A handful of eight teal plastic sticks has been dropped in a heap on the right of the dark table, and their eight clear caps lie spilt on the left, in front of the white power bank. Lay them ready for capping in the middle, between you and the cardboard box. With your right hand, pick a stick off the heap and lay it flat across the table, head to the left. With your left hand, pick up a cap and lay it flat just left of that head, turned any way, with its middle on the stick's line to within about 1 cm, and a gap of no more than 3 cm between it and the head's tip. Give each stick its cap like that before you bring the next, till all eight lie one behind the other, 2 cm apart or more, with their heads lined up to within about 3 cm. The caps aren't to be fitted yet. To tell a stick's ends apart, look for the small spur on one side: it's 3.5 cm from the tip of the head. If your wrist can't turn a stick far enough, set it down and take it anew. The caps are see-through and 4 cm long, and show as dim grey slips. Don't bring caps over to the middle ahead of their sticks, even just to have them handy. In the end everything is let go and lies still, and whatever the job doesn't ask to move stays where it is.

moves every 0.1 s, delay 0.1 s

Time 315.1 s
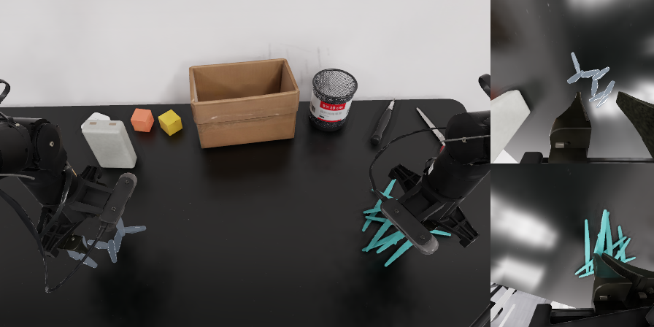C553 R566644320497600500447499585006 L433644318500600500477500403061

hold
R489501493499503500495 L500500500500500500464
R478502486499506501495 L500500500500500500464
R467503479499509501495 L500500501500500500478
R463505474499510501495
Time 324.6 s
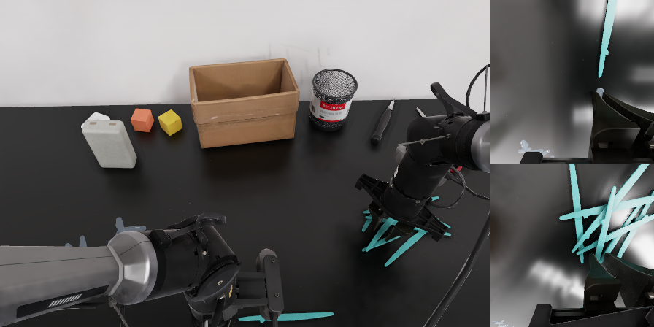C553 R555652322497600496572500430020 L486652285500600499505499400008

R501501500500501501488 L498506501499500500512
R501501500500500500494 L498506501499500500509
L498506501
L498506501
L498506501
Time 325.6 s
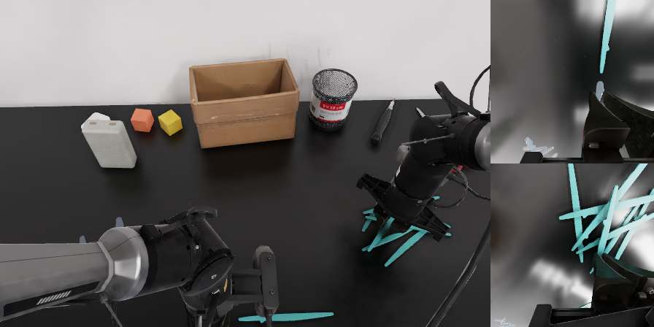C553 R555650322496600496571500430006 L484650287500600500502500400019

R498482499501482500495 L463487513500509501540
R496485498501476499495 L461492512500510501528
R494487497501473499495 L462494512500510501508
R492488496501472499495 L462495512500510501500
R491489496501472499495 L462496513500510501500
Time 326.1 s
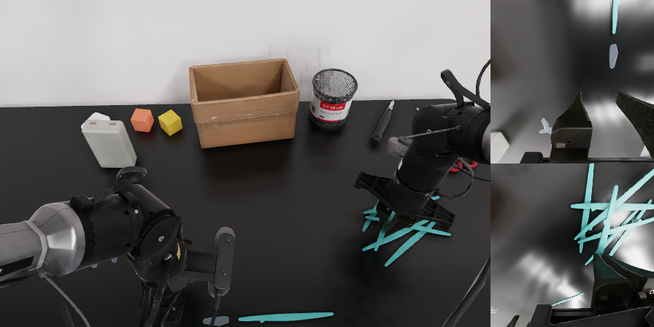C553 R555646321496600496586501449006 L469646294500600500490500400060

R491490496501472499495 L461496513500510501500
R491490496501472499495 L461496513500511501500
R491491496501472499495 L461496513500511501500
R490491496501472499495 L462496513499511501500
R490491496501472499495 L462496512499511501500
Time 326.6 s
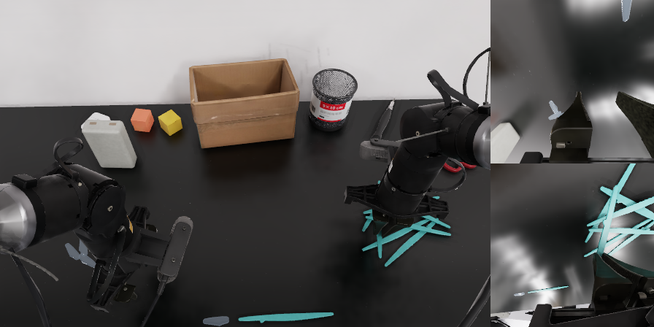C553 R551645319498600494599502487006 L452645301499600500476500403060

R491491496501473499495 L463495512500510501500
R494492497501481499495 L475495509500507500500
R494493498501483499495 L479495509500506500500
R494493498502484499495 L480496509500506500500
R494493498502484499495 L480496509500506500500
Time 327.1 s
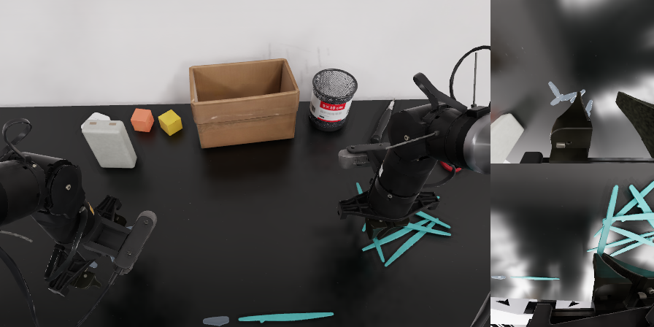C553 R549644317499600494599501513006 L441645305499600500467500406060

R496493499501487499495 L485497506499505500500
R498494499501492499495 L488498504499504500500
R499494500501496499495 L490498503498503500500
R499494500 L491499503498503500500
R499494500 L491499503
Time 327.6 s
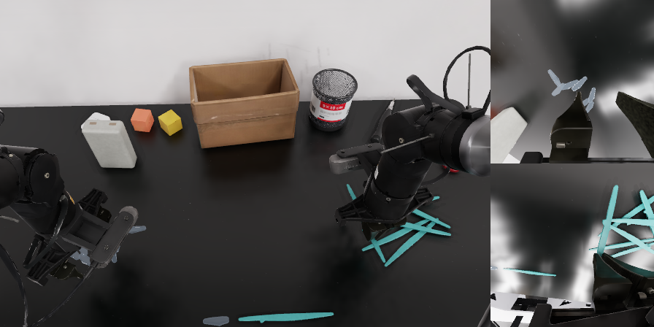C553 R548644317500600495597501524006 L434644308499600501460500408060

R499494500 L492499503499502500500
R499495501 L492498503499502500500
R499497501 L493498503
R500498501 L495498501
L498499500
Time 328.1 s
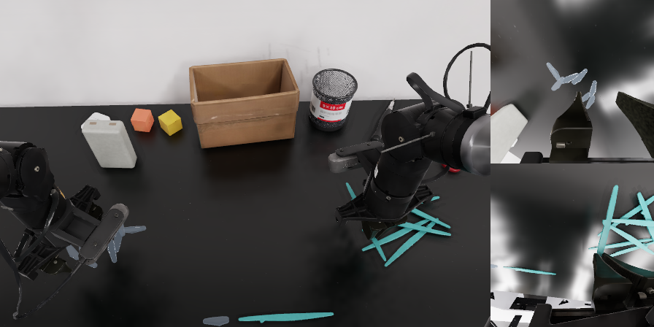C553 R548642317501600496597500526006 L431644310499600501458500409060

hold
hold
hold
hold
hold
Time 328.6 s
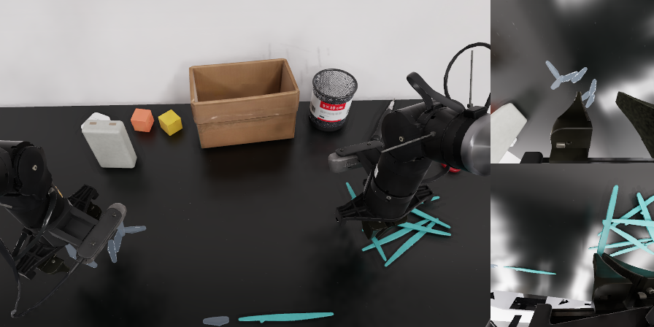C553 R548642317501600496597500526006 L431644310499600501458500409060

hold
hold
hold
R500500500499476501495 L500500500500501500467
R500500500499453503495 L500500500500501499467
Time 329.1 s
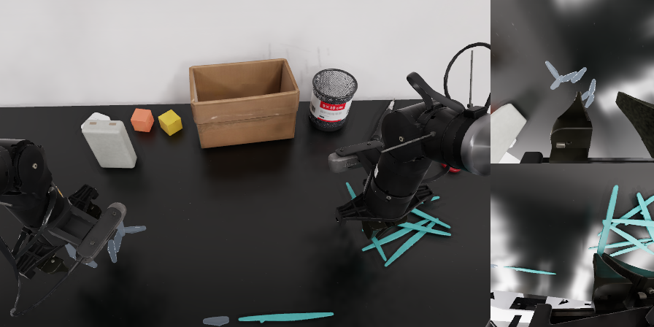C553 R548642317501600496596500530006 L431644310498600500458499409047

R490502494499450502495 L500500500500501500480
R481503487500459500495
R474504482500470499495 L502502499
R472505480500474498495 L503504499500499500500
R473506479500474498495 L503507499
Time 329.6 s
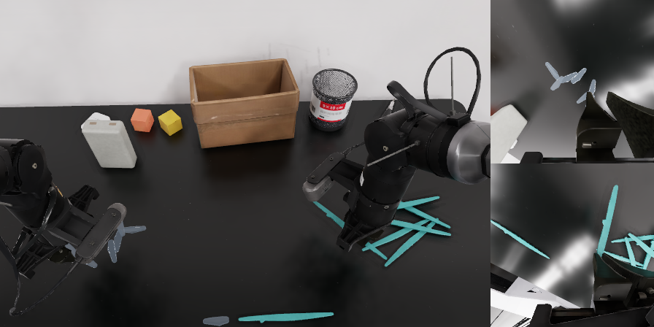C553 R541642313502600495565502576006 L431644310499600500457499410028

R474506479500475498495 L504509499
R474507479500475497495 L504510499
R473507480501475497495 L503511499
R473508480500475498495 L503515500
R473510481500475498495 L502518500
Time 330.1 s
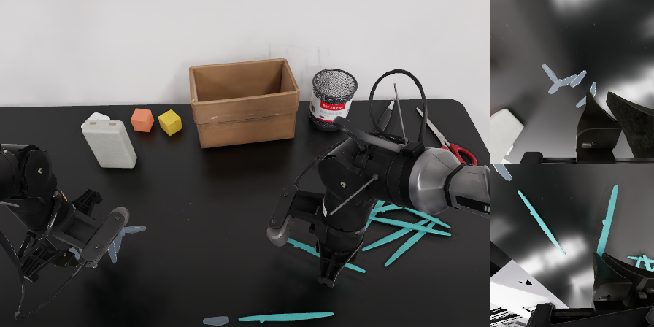C553 R531643305507600497538500592006 L431647309499600498458498409028

R473513482500475498495 L502519500
R472514483500475498495 L502518500
R475518487500476498495 L502514500
R479522490500478498495 L502510500
R487521494500485499495 L502507500
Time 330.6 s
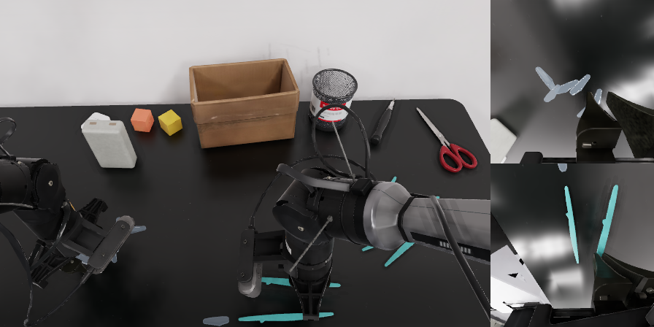C553 R521647298511599499506500600006 L431653309499600499458498409028

R492518498500492500495 L502505499
R496514500500497500495 L502504499
R498511500 L502503498
R500509500 L501503497
R502507501 L501503497
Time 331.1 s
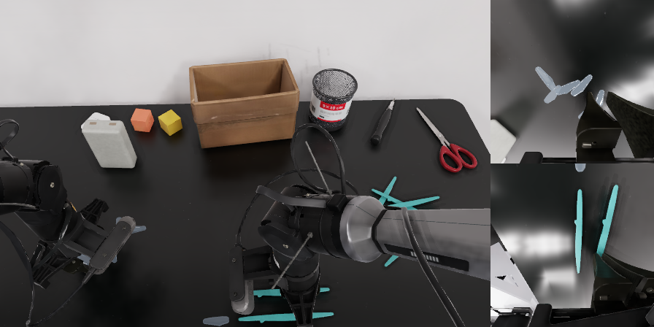C553 R519652297511599500497500600006 L431654310499600499458499409028

R502506501500499500514 L501503497500499500482
R502506500500499500512 L501503497500499500482
R502506499500499500508 L501503497499500500491
R502506499 L501503497
R502505499 L501503496
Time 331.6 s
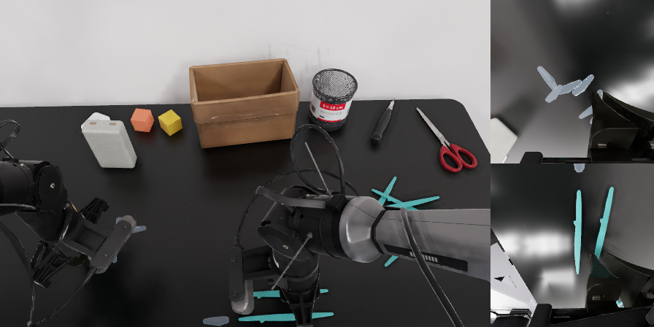C553 R518652298511599501496499600016 L432654310499600500459500409009

R502505499 L501503496
R502495499 L501497496499500500492
R503485500 L501491496499500500492
R511477506499499501500 L500486497499500500494
R518470512499498501500 L500482498499500500494
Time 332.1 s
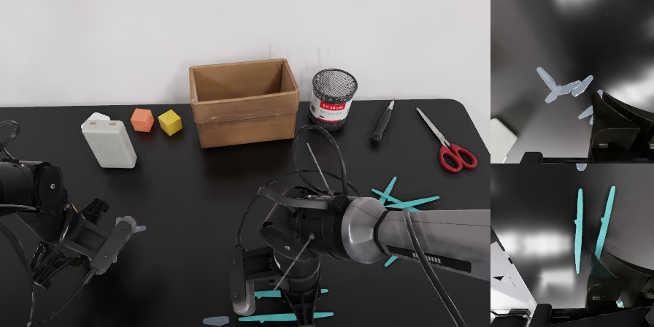C553 R519651298511599501495499600016 L432653309499600500458499409008

R526474518499498502539 L501481501501497500494
R531480520499499502539 L502482504502494500494
R533487521499499502525 L504484505502492500494
R536492520499498502506 L505485505502491500494
R536495520498498502500 L506486505502490500494
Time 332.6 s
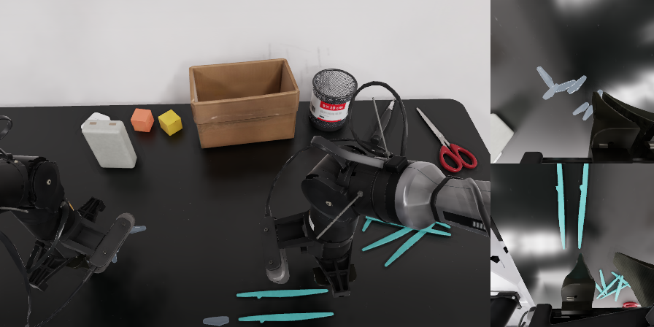C553 R530643306508600502492499600054 L433650307499600497464497407008

R535497521499498502500 L506486505503490500494
R534497522499498503500 L507487504503490500494
R534497523500498503500 L507487504503490499494
R533497524500498503500 L507488503502490499494
R533496524500498503500 L507489503502490500494
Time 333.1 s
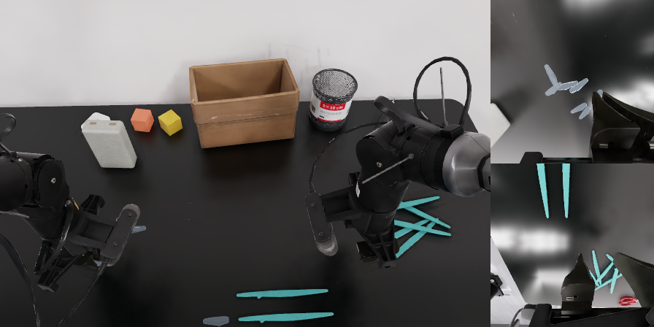C553 R546642315507600500489501599054 L435648307499600498477498403008

R532496524500498503500 L509490502502490500494
R532497526500498503500 L509490503502490499494
R532498526500498503500 L508490503502490499494
R532498525500498503500 L508490502502490499494
R532497525500498503500 L509490502502490499494
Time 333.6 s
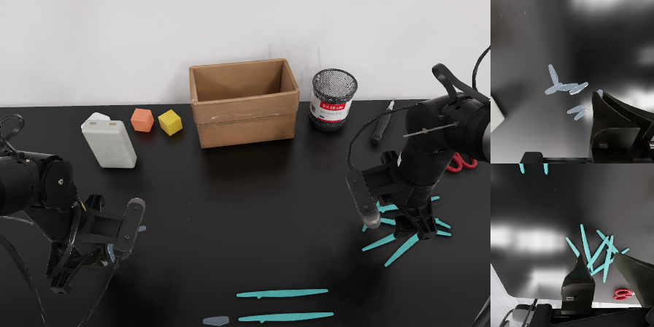C553 R560642325504600500485500599054 L438647306499600498490498401008

R532497525500498503500 L509491502502490499494
R522498516 L507492502502492500494
R519498513 L506492502501493499494
R517499511498500502500 L506492502501494499494
R517498512499500503500 L505492502501495499494
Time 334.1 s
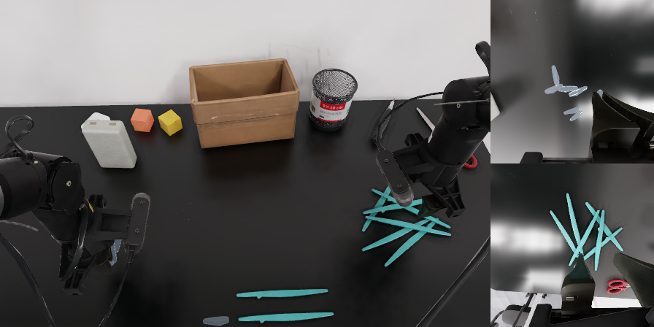C553 R571641333502600502483499598054 L441647305499600498501498400008

R514498509 L505492503502495499494
R511498507 L504492503502497499494
R509499506498500502500 L503492504
R508499505 L502492504
R507498505 L502492504
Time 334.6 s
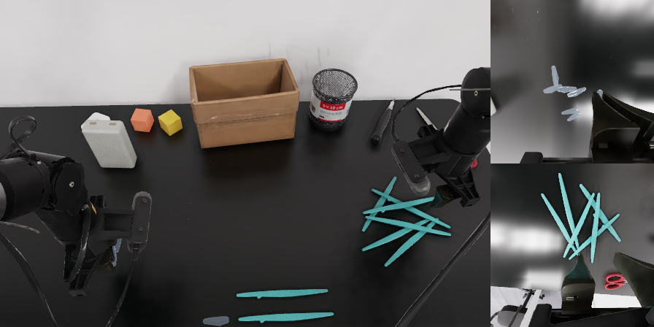C553 R577641337500600502481498598054 L442646305499600497505498400008

R507498504 L502492504
R506498504499500502500 L502493504
R506499504 L501495503
R504499503 L501497502
R502499501
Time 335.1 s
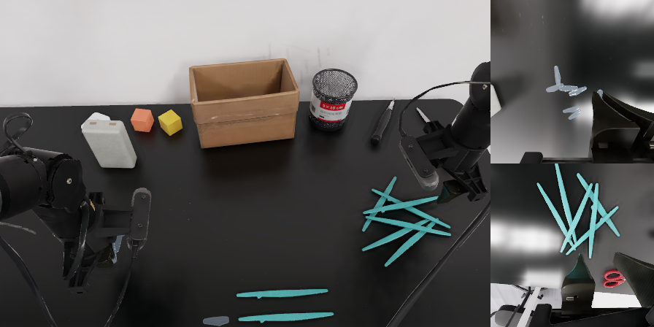C553 R580641339500600502481498598054 L443645305500600499506499400008

hold
hold
hold
hold
hold
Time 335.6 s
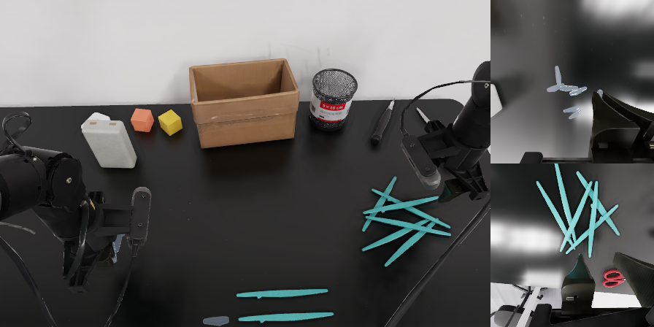C553 R580641339499600501481499598054 L443644306500600499506499400008

hold
hold
hold
hold
R500500500500500500467 L512501497
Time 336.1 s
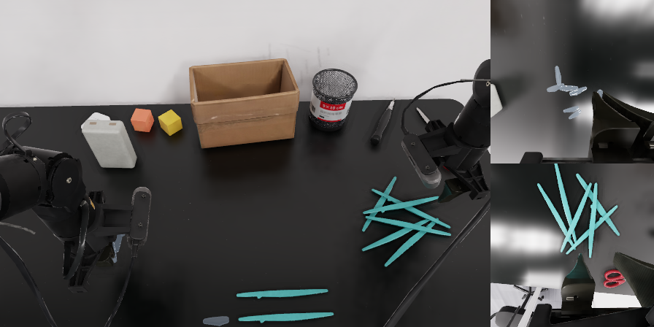C553 R580641339498600501481499598054 L443644306500600499506499400008

R500500500500500500467 L525502494
R499503499500500500480 L535503492
R499506499 L538504491
R498509498 L539504491
R498511498 L539505492
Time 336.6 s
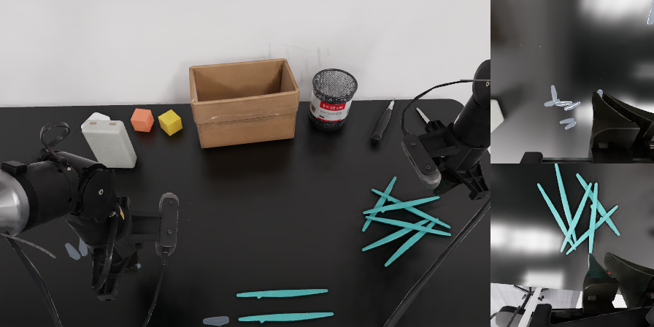C553 R580641338498600500481500598022 L456644302501600499505499400008

R498513498 L539506492
R498513500 L539507492
R497516500 L538507492
R497520500 L538507492500501501494
R497520500 L538509492
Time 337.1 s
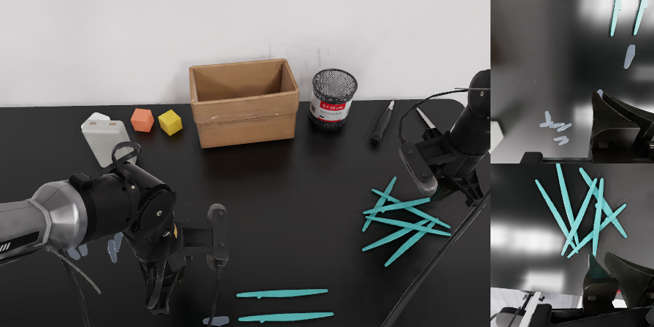C553 R580646338498600499482500598022 L473645298501600499506499400008

R497519500 L538510492
R497515500 L532515494
R497511500 L526519496
R496508500 L515520499
R496506500 L508518501
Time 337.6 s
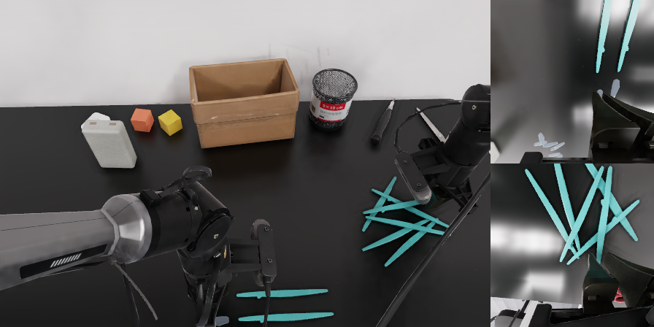C553 R580651338498600499482500598022 L485650294499600498506498400008

R496504500 L504513504
R497503500 L501510504
R497503499 L498508503
R497503499 L496506503
R497503500500500500485 L496506503501501501514
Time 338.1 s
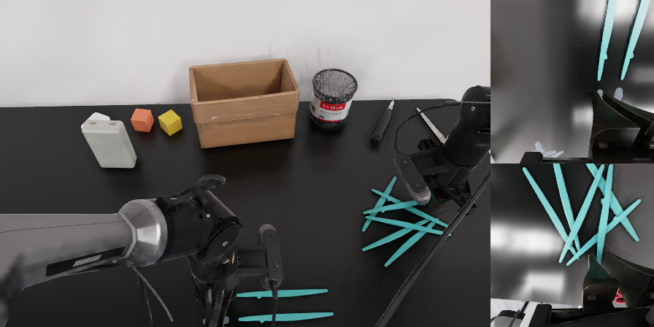C553 R580652338498600499482500598022 L487652294500600498506498400008

R497502500500500500485 L496506502500501501512
R498501500500500500493 L496506502500501501509
L496506502
L495506503
L496505502
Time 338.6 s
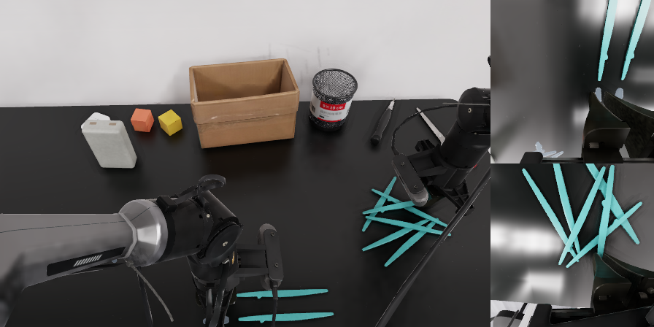C553 R580652338498600499482500598007 L487652295500600498506498400019

R500494499500501500493 L496495501500498501500
R500488499500500500493 L496485501500495500500
R497480498500502500495 L487480504500487500500
R494472497501504500495 L479476507501480500500
R487473494500505500495 L472480510500475500540
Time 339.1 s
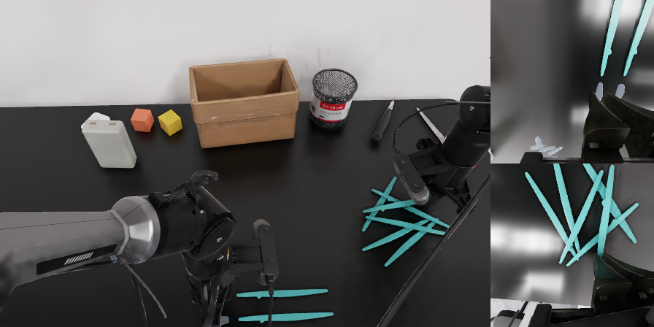C553 R579650338498600500483500598006 L484650296500600499513499401019

R482476492500506500495 L467485509500474500540
R478483490500506500495 L465490508499474500528
R477487488500507500495 L465492508499474500508
R485491490500505500495 L466494509500474500500
R493494493499503500495 L466495509500473500500
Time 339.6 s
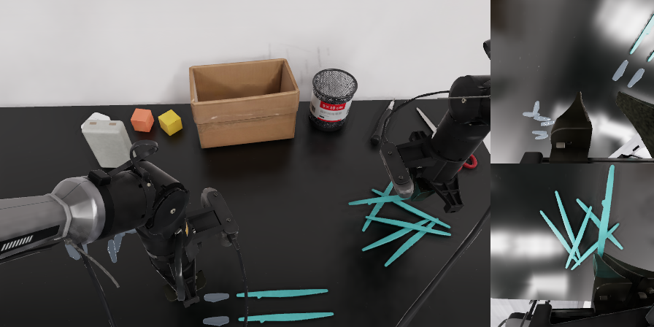C553 R570644335497600501491499600006 L470646301500600499549499413060

R499495497 L466495509500473500500
R502496498 L466495510500473499500
R502496498 L466494510500474499500
R502496498 L467495510500474499500
R501496499 L478495506501482499500
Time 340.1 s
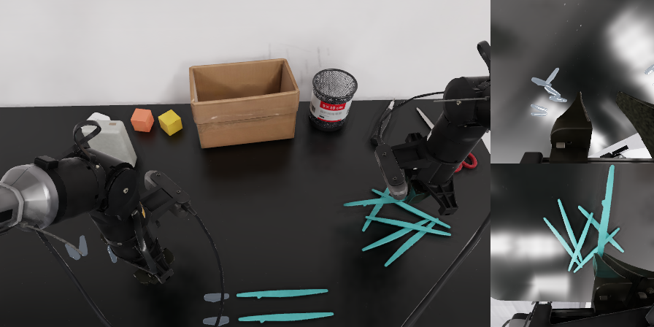C553 R570643334497600500491500600006 L457645306500600499577499436060

R501497500 L481495505500484499500
R501498501 L483495505500485499500
R501498501 L482495505500484499500
R501498501 L488495504501487499500
R501499501 L490495503501489499500
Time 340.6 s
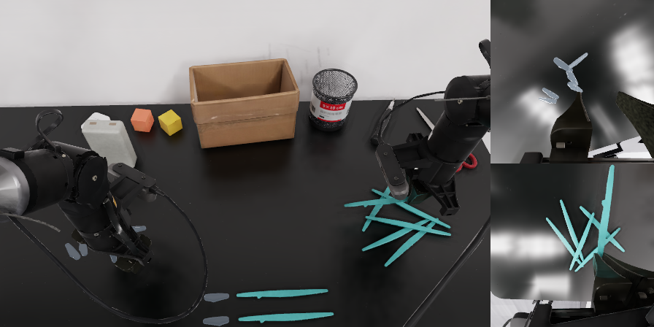C553 R570643333497600500491500600006 L450645309500600499587499451060

L492495503501490499500
L492495503500490499500
L492495503500491499500
L493495503501491499500
L493495504501491499500
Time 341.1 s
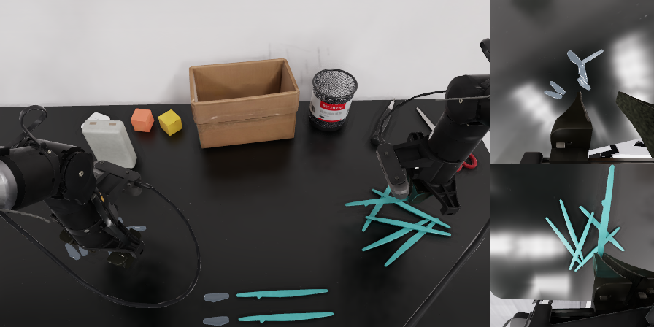C553 R570642333497600500492500600006 L446645310500600499592499461060

L495495504501492499500
L498495503501471499500
L500494502501449498500
L501494502501456498500
L501495502501474499500
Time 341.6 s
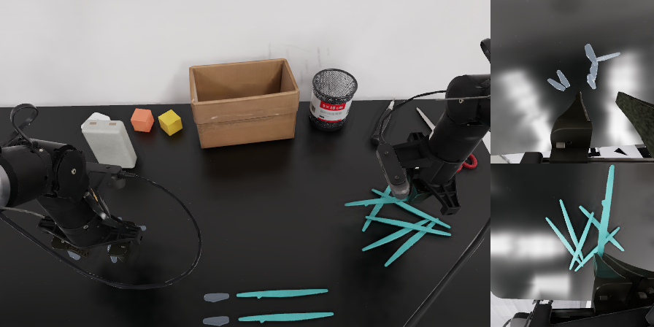C553 R570642333497600500492500600006 L444645311500600500600500494060

L502495502501491499500
L502494502501496499500
L502494502
L502495502
L502495502
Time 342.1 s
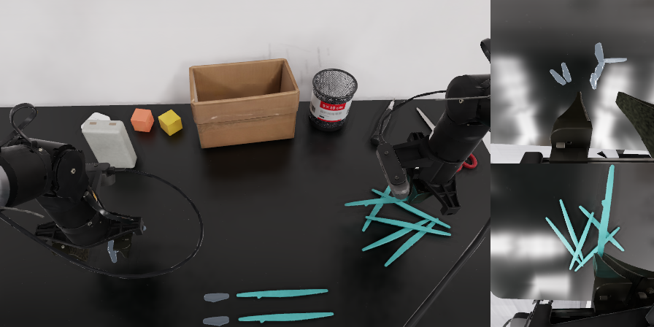C553 R570642333497600500492500600006 L444645311501600500600499508060

L502496501
L501498500
hold
hold
hold
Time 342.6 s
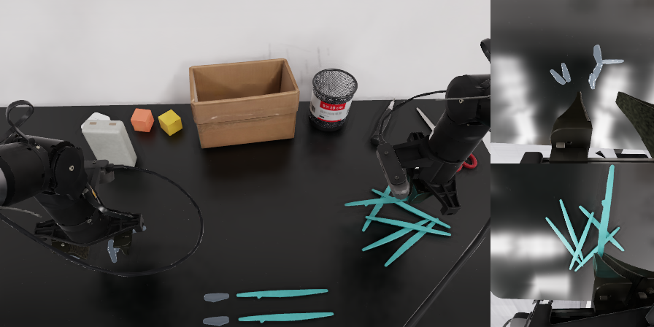C553 R570642333497600500492500600006 L444644312501600501600499509060

R488501494 L500500500500500500467
R476502487500501501495 L500500500500500500467
R466503480 L500500500500500500480
R460505476
R459505475500500502495 L500503500503499500500
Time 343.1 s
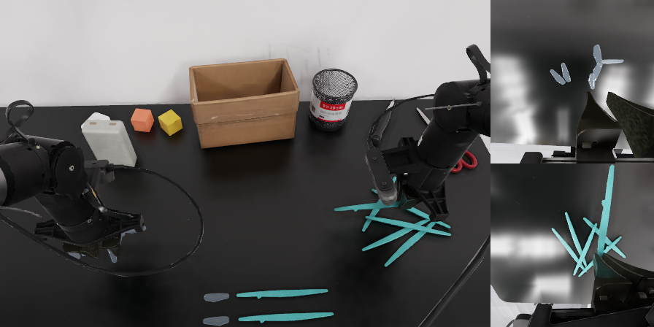C553 R563642330497600500493500600006 L444644312501600501600499509028

R460505475 L499505500506497501500
R460505475500501502495 L499508500508496501500
R459505475 L499509502510496502500
R459505475499501502495 L499509502509498502500
R460505474 L499509503508498502500
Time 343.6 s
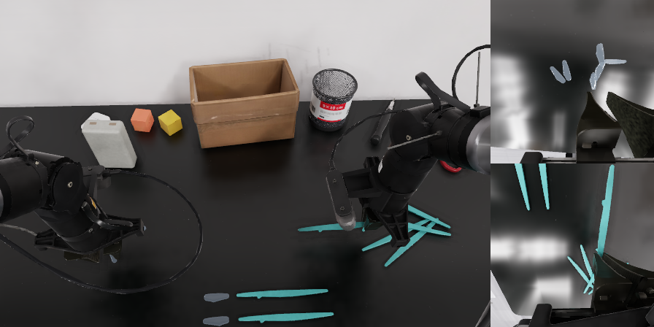C553 R547644321496600500493499600006 L444646311501600507599498515028

R460506474499501502495 L500513502506500501500
R460506474 L500517502504501501500
R461508474499502502495 L500518502
R461510474 L500520501
R468517478499502502495 L500517500
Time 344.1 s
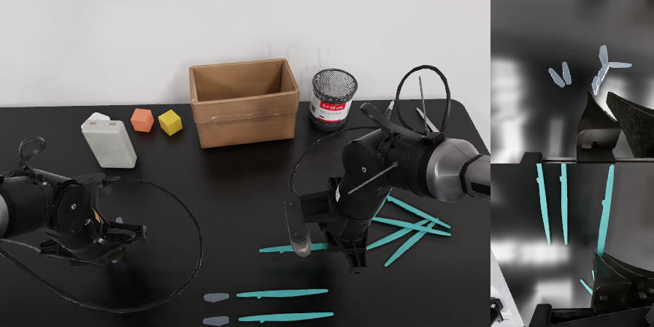C553 R530645312493600501494499600006 L444651312500599514598498517028

R474523482 L500514499
R485523487 L499510499
R492520491 L499509499
R497515493 L499508499
R499512494 L499507498
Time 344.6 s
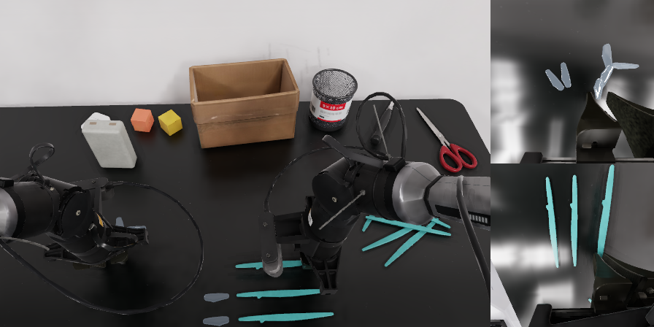C553 R523651308492600501495499600006 L444653312500599514598498517028

R501509495 L499506498
R502507496 L499506498
R502507496498500499514 L499506498499502501482
R501506495498499499512 L500505499499501501482
R501506495498499499509 L500503499500501501491
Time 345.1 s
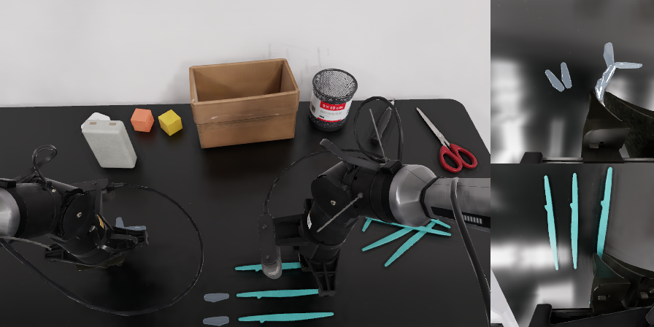C553 R523652308492600501496499600016 L444654312499599514599498516010

R501506495 L501503499
R501505495 L501503499
R501504496 L501502499
R502494497499501500500 L501496499499500500491
R503484499500503500500 L501490499499500499491
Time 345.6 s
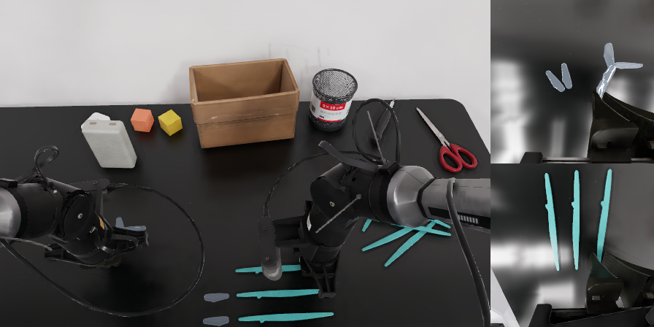C553 R523653308493600500496500600017 L444654312499599514599499516009

R513477505500507500500 L501486499499499499494
R523473512500511499500 L501481500500498500494
R533477519500514499539 L502479501501489499494
R537482523500515499539 L504480501501481499494
R538487525500515499525 L506483501501475499494
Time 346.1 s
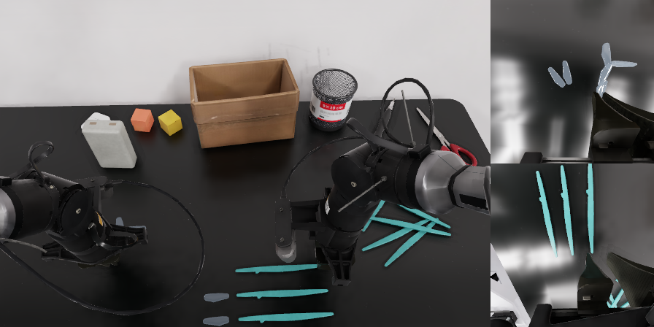C553 R532646311493600500509501600049 L445650311498599513597499524008

R538490525500514499506 L507484501501473499494
R538491525500514499500 L507486501501473500494
R539492524501514499500 L508486501501473500494
R540493524500514499500 L508488501501473500494
R540495524500513498500 L509489500501473500494
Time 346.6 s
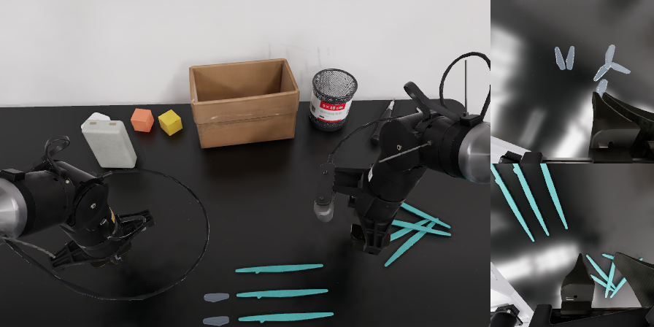C553 R546644320494600501528501596055 L448647312494599512584499554008

R540496524500513498500 L509491499501473500494
R539496523500513498500 L508493499500473500494
R527497515500509499500 L505494499499481500494
R525496514499508498500 L504494500499484500494
R523496513499507498500 L504495499499486500494
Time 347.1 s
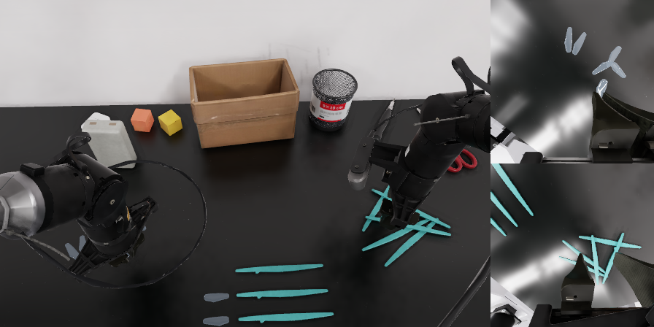C553 R559643328495600502544500590055 L451646312491599510562497578008

R524496513499507498500 L505495499500485500494
R520497510500506499500 L504495499500487500494
R517497508500506499500 L502495500499492500494
R514497508500505499500 L500495500499496501494
R513497507500505499500 L499496500
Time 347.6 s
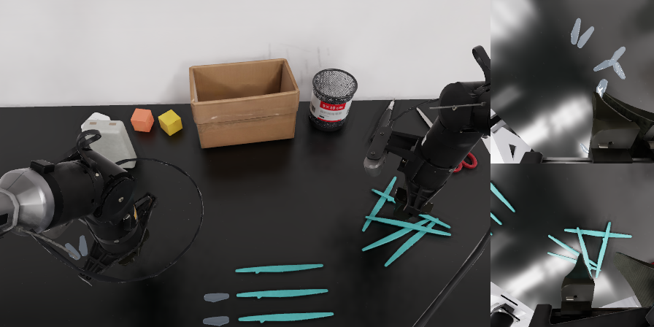C553 R567643332496600502551500586055 L453645312490599509550497587008

R512497506500505498500 L499496499
R511497506500505498500 L499496500
R511497506500505498500 L499496500
R512497506500504499500 L500497500
R510497504499503499500
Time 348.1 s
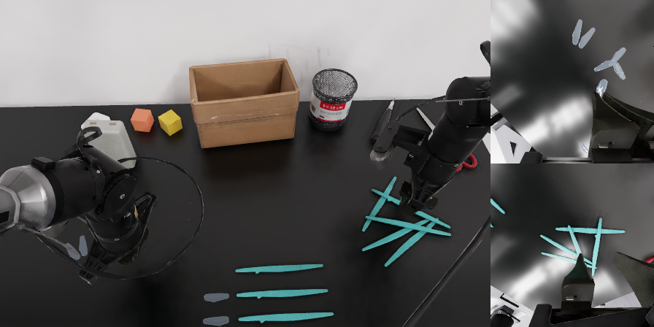C553 R570643334497600502556500583055 L452645312489599508549499587008

R507497503
R504497501
R503497501
R503497501
R504497501
